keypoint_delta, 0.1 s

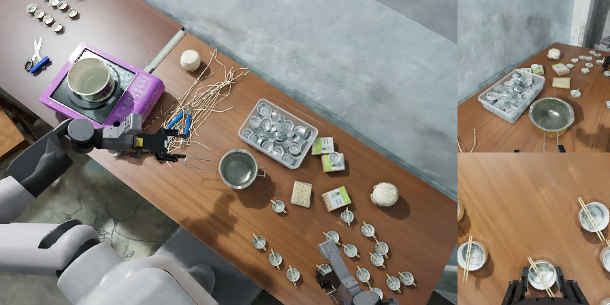R 299 1016 -94, -9 97 24, 93 0 38, 37. L -140 857 262, 90 44 3, 3 1 -100, 55. Camera 1034, 0 96 27, 100 0 0

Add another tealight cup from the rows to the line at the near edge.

R498491499505501501492502496 L500500500500501496499500505
